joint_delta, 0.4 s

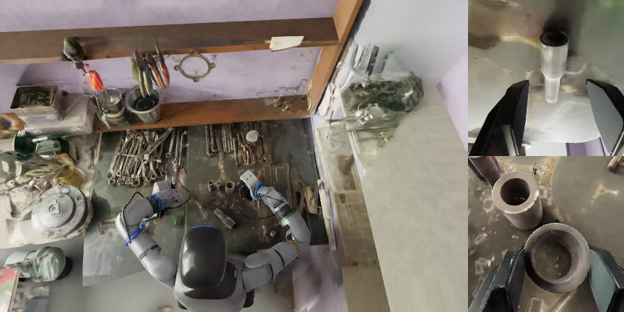R joints -56 -58 40 -1 65 53 16, 350 -118 48, 47 48 -74, 70 -72 -2, 46. L joints -102 63 -106 -7 -24 74 -71, 257 227 42, -14 26 -96, -91 -41 2, 46. Camera -105 -47 1119, 49 -2 -87, -1 -100 2

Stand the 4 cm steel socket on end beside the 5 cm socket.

R503513497514490480494488 L502489501503497510508499
